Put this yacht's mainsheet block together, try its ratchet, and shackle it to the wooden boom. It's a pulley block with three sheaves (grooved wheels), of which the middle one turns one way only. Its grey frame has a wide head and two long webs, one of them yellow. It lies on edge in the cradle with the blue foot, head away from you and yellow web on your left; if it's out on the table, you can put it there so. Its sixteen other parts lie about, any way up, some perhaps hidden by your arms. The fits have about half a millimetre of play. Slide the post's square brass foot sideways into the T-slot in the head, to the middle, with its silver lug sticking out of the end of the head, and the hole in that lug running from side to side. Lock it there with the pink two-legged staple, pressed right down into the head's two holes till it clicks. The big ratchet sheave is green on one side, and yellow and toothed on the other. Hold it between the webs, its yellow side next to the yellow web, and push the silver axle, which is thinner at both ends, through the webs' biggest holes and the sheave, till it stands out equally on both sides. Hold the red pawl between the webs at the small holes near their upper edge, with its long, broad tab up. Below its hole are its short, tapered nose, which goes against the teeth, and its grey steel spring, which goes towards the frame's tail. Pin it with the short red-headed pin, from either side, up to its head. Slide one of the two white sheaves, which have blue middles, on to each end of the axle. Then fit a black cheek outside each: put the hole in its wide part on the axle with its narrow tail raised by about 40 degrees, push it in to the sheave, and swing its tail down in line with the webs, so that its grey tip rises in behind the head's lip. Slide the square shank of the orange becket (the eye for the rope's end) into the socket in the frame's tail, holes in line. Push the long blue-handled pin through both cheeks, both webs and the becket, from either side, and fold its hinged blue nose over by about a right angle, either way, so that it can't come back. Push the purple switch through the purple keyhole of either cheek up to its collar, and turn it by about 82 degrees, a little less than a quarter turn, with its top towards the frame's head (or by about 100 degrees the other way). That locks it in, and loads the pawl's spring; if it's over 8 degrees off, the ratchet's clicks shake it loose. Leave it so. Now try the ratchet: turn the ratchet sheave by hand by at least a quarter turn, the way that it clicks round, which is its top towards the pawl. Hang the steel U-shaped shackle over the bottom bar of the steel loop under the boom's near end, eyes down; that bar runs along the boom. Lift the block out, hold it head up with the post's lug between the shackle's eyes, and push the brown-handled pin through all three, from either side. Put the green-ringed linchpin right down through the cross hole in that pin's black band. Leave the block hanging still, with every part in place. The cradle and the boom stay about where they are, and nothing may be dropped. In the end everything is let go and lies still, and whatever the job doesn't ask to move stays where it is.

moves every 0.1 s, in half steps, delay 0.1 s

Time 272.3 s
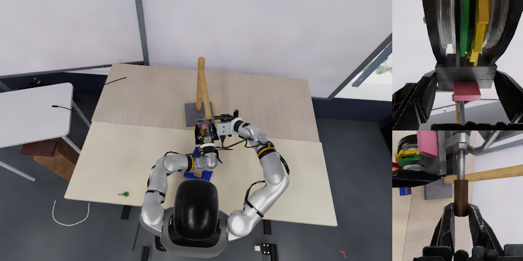C561 R531705383454554571498420560016e565672305 L515712379490489599400499490063e478698325

R463496491500488504490 L504502500
R467494492500490504490
R469494490500490504490
R469494490500490504490
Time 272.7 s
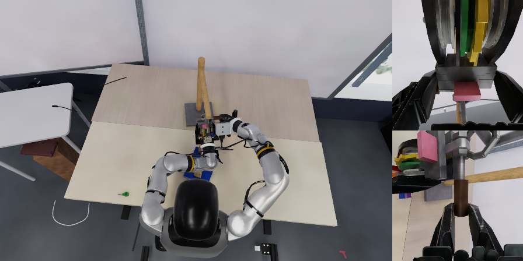C561 R530705382454554570498420560016e564672306 L515712379491490599400499491063e478699325

R473494492500490504490
R479494493500492502490
R486494495502494502490
R486494495502494502490
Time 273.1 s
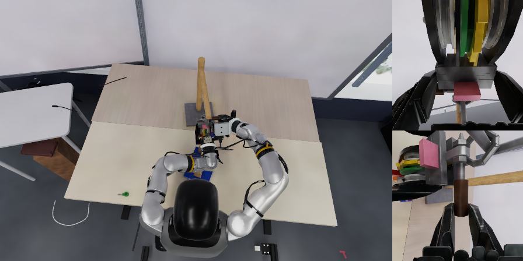C561 R528705382452554570497420560016e564672306 L515712379491490599400499491063e478699325

R486494495502494502490
R488496497
R490496497
R496496498
R510500503 L494500500
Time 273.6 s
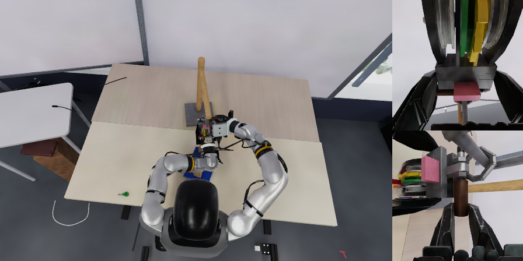C561 R525705381448553568496420559016e564671306 L516712379492490599400499492063e478699325

R512502505 L494500500
R510502503
R510502503
R508502503
R508502503
R506502504
R506502502
R506502502
R506502502 L498498500500498500519
R506502502 L498498500500498500519
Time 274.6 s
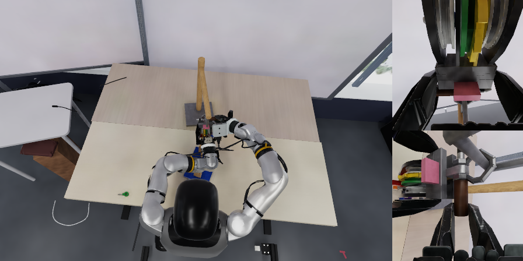C561 R525705381448553567495420559016e564671306 L516712379492490599400499492065e478699325

R506502502 L498500500500498500514
R506500502
R506500502
R504500502
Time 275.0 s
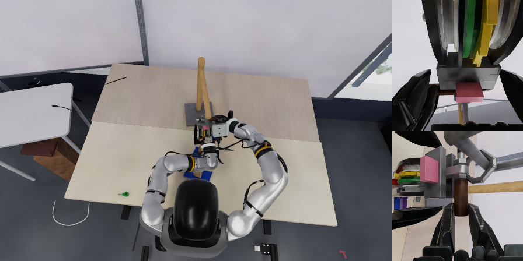C561 R525705381448553567495420559016e564671306 L516712379492489599400499492081e479698325

R504500502
L499504490500502500500
L501504482500504500500
L502504476500510500500
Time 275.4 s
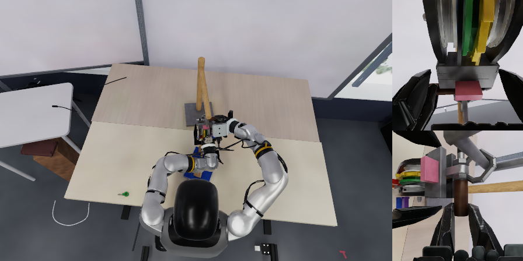C561 R525705381448553567495420559016e564671306 L516712378493489599400499493081e478699325

L502504474500514500500
L503496464500526498500
L507490453502538498500
L497498452491534489463
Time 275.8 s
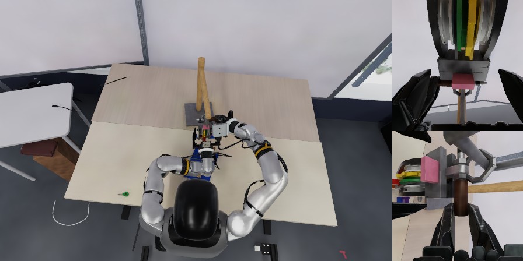C561 R525705381448553567495420559016e564671306 L515712373502490599400499502081e472702326

L491510457479524482463e458482503
L482514467468510476477e468484500
L474518480464500475495
L469518484460496471500
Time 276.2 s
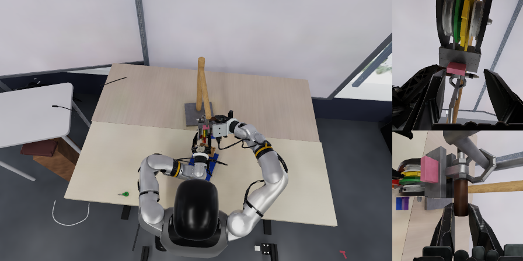C561 R525705381448553567495420559016e564671306 L512713367513500599401510513045e463699326

L467518486457494467500
L463520485453492463500
L463522483449490462500
L459524481445490460500
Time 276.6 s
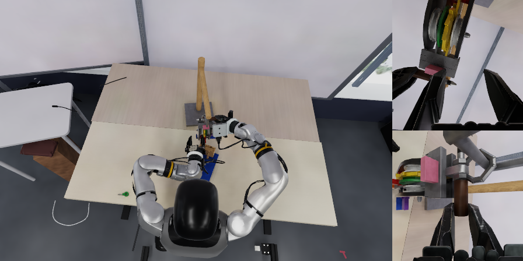C561 R525705381448553567495420559016e564671306 L505716365509522597405530502044e456698325

L458524479443490458500
L454524475441488454500
L454524473438486450500
L450524472438484450500e431480461
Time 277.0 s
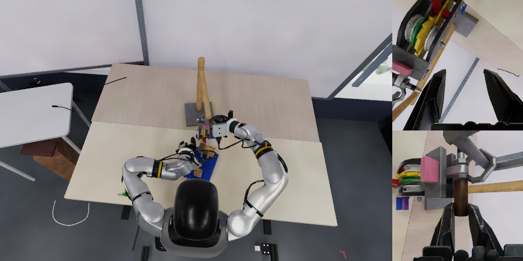C561 R525705381448553568495420559016e564671306 L496720363510551585415550480044e446697321

L448524468438484450500e430482451
L441524462440480450500
L439524458440478450500
L431518455446472450500
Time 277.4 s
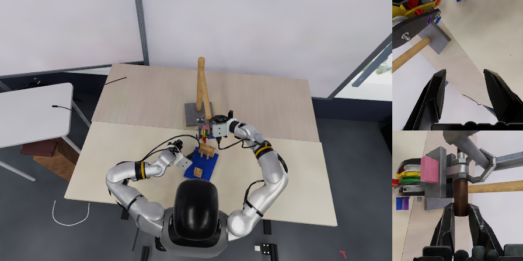C561 R525705381448553568495420559016e564671306 L483725358517575564436558449044e434694312

L422516454448468452500
L408514447455460455500
L402510443459454459500
L395510439467452462500
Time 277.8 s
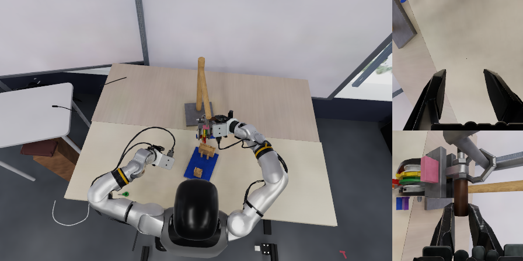C561 R525705381448553568495420559016e564671306 L464731350524587543467549419044e424688296

L399508441473452462500
L399512437477454466500
L397522433478454470500
L399548413468466494500
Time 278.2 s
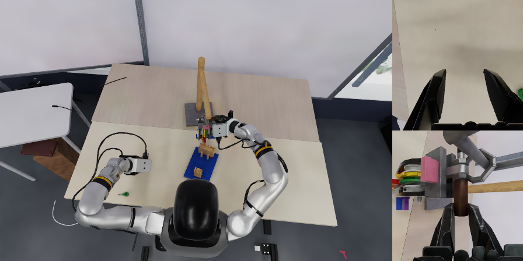C561 R525705381448553568495420559016e564671306 L444734338528590535499536407044e426670283

L404568399457478515500
L429570401454496531500
L447566410455508539500
L469552430464510533500
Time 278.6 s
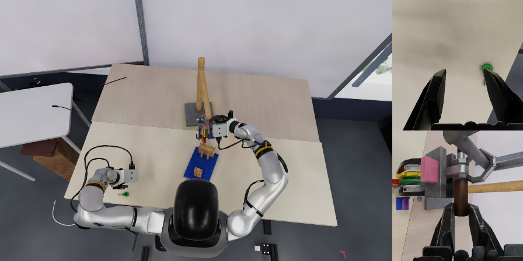C561 R525705381448553568495420559016e564671306 L430744323517597516507515401044e427668282

L478538447474508526500
L484518469485504515500
L490510479491500509500
L493504486494498504500
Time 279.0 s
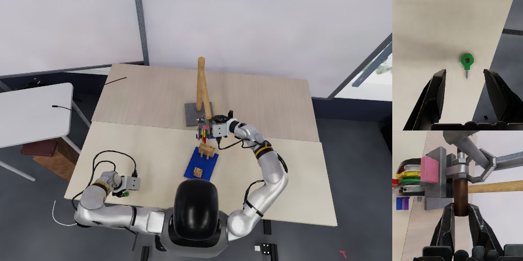C561 R525705381448553568495420559016e564671306 L427750317505600503500503400044e426670283

L495504486494498502500
L495504488
L495504488
L495502492
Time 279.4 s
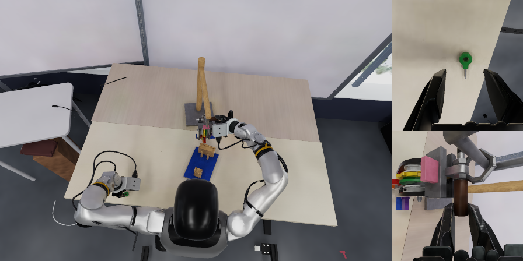C561 R525705381448553568495420559016e564671306 L427750316504600502500502400044e426670283

L496500494
L496500496
hold
hold
hold
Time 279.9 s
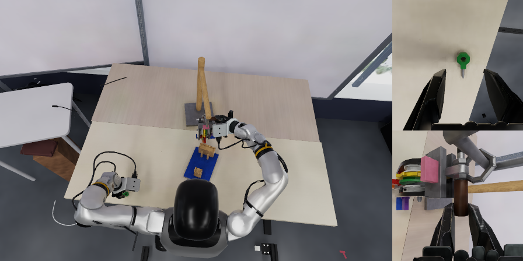C561 R525705381448553568495420559016e564671306 L427750315504600501500501400044e426670283

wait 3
L500524500500498502500
L500548500500496504500
L498552502502496506500
L496540504502498506500
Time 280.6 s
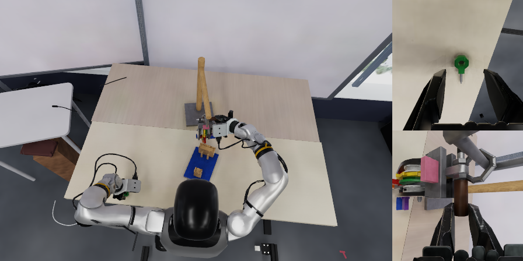C561 R525705381448553568495420559016e564671306 L427756315503600500503500400044e424673284

L498528504
L500522502
L498512502
L500506502
